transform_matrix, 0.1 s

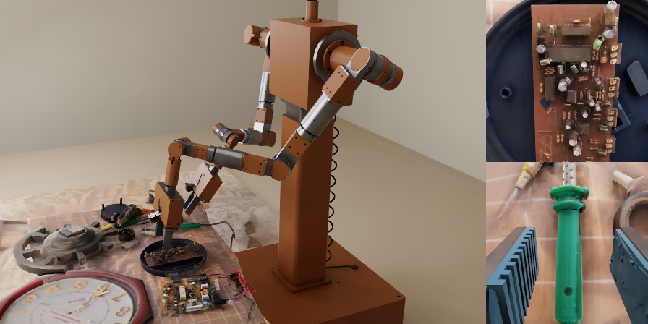R 417 -93 82, 57 -9 -81, -16 -99 0, 35. L 565 107 91, 19 0 -98, -3 -100 0, 82. Base. Camera 969 1621 908, -38 -86 -34, -91 41 0
right matrix: 0.804 -0.158 0.572 0.417 -0.128 -0.987 -0.093 -0.093 0.580 0.001 -0.815 0.082; gripper: 0.035
left matrix: 0.982 -0.027 0.186 0.565 -0.027 -1.000 -0.002 0.107 0.186 -0.003 -0.983 0.091; gripper: 0.082
base: 0.000 0.000 0.000

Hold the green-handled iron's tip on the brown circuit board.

right matrix: 0.804 -0.158 0.572 0.408 -0.128 -0.987 -0.093 -0.091 0.580 0.001 -0.815 0.119; gripper: 0.036
left matrix: 0.973 -0.026 0.229 0.559 -0.025 -1.000 -0.006 0.112 0.229 0.000 -0.974 0.129; gripper: 0.081
